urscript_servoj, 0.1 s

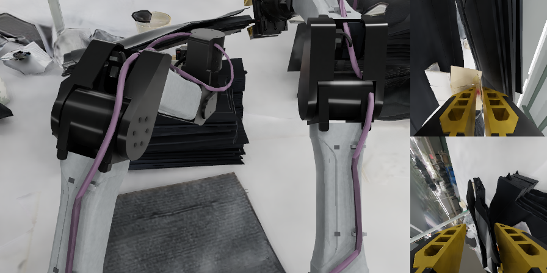R joints -7 132 127 -33 -24 81, 628 -175 307, 76 33 -56, -57 -7 -82, 46. L joints -29 123 80 29 -31 -96, 563 -37 253, 98 6 -20, 20 -1 98, 8. Camera -257 32 742, 76 -9 -65, -12 -99 1
servoj([-0.1154, 2.3050, 2.2164, -0.5679, -0.4263, 1.4209]) # right
rq_move(130) # right
servoj([-0.4984, 2.1526, 1.3980, 0.5135, -0.5387, -1.6758]) # left
rq_move(232) # left

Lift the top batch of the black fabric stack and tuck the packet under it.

servoj([-0.1083, 2.3036, 2.2124, -0.5671, -0.4163, 1.4318]) # right
rq_move(243) # right
servoj([-0.5547, 2.0860, 1.2134, 0.6292, -0.5876, -1.6926]) # left
rq_move(255) # left
